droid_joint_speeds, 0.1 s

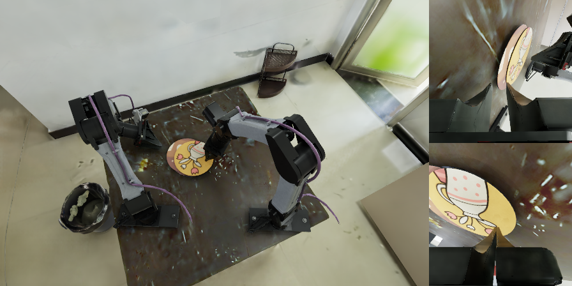R joints 40 99 61 -37 -9 67, 221 31 45, 9 28 -96, -42 -86 -29, 0. L joints 28 124 73 -69 53 37, 278 238 35, 11 -85 -52, 5 -52 85, 21. Camera -189 -5 838, 52 1 -86, 3 -100 0

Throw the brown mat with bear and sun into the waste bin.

[0.01, 0.02, -0.01, -0.01, 0.01, 0.01, 1.00, -0.02, 0.05, -0.01, 0.03, 0.01, -0.02, 0.76]
